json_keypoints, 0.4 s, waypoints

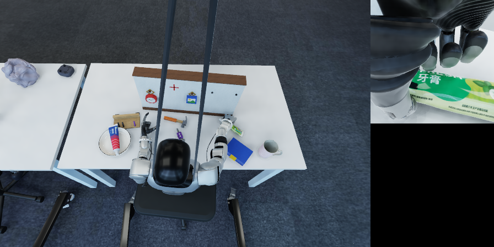R 410 -263 10, 20 34 -92, 92 -39 6, 28, tips -40 72 130, -38 114 129, -32 75 77, -47 78 73, -57 81 60. L 345 167 73, 65 -73 20, 72 68 11, 85, tips 4 49 135, 0 152 125, 14 81 76, 29 84 75, 42 84 66. Camera -196 -47 1057, 48 3 -88, 9 -100 2
{"right": {"points": [385.1, -303.4, 120.5, 387.3, -253.8, 8.6, 431.9, -272.5, 11.7], "thumb": [-39.6, 72.4, 129.9], "index": [-38.0, 114.1, 129.0], "middle": [-32.4, 75.1, 77.3], "ring": [-47.2, 78.0, 73.1], "little": [-57.0, 80.8, 59.9]}, "left": {"points": [266.1, 254.1, 48.6, 382.5, 202.4, 79.1, 306.6, 130.9, 67.2], "thumb": [4.0, 48.9, 135.4], "index": [0.0, 152.2, 125.2], "middle": [13.9, 81.5, 76.4], "ring": [29.1, 83.9, 74.8], "little": [42.4, 84.5, 66.2]}}

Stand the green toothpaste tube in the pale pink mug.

{"right": {"points": [330.6, -338.7, 227.1, 375.8, -288.6, 127.4, 392.3, -298.9, 131.7], "thumb": [-39.4, 71.8, 130.2], "index": [-38.0, 114.8, 129.1]}, "left": {"points": [279.0, 303.5, 142.2, 376.3, 231.7, 119.0, 333.5, 198.6, 107.9], "thumb": [11.9, 72.0, 133.1], "index": [10.1, 122.4, 131.0]}}
